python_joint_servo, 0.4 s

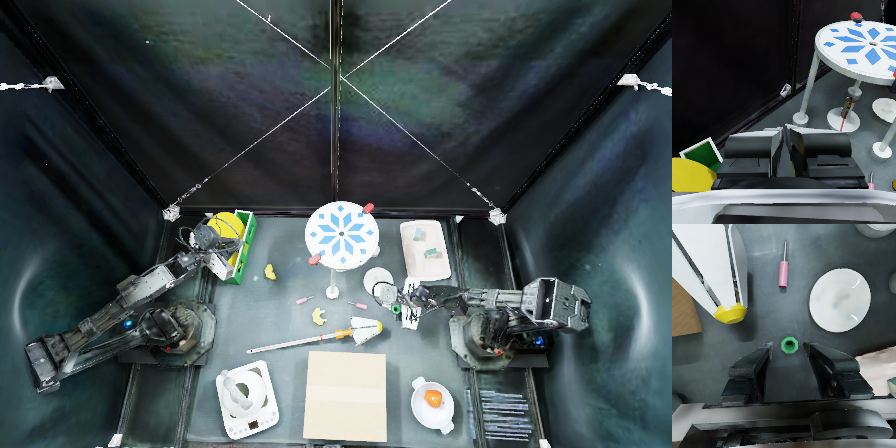R joints -21 -11 58 13 21 -22, 79 -203 37, 6 37 -93, 99 -15 0, 44. L joints 42 -52 53 7 25 -8, 204 262 271, 62 -64 -46, -71 -70 1, 0. Camera -204 -2 1250, 43 0 -90, 1 -100 1
right.servo_j([-0.360, -0.200, 1.020, 0.225, 0.366, -0.384])
right.gripper.move(0.044)
left.servo_j([0.737, -0.903, 0.916, 0.116, 0.432, -0.139])
left.gripper.move(0.000)

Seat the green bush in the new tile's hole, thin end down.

right.servo_j([-0.377, -0.138, 1.042, 0.235, 0.320, -0.404])
